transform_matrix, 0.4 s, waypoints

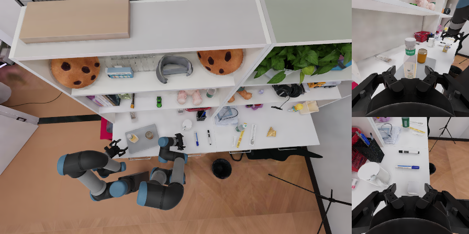R 294 -325 119, 2 -60 -80, -100 -3 0, 85. L 346 191 159, 56 -72 -40, -79 -61 0, 85. Camera 123 -230 1553, 27 -4 -96, -14 -99 0
right matrix: 0.023 -1.000 0.019 0.294 -0.802 -0.030 -0.597 -0.325 0.597 -0.001 -0.802 0.119; gripper: 0.085
left matrix: 0.244 -0.792 0.559 0.346 -0.323 -0.610 -0.723 0.191 0.914 -0.004 -0.405 0.159; gripper: 0.085

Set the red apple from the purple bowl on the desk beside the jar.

right matrix: 0.043 -0.999 0.029 0.333 -0.852 -0.052 -0.521 -0.466 0.522 -0.003 -0.853 0.183
left matrix: 0.248 -0.792 0.557 0.347 -0.321 -0.610 -0.724 0.191 0.914 0.001 -0.405 0.159
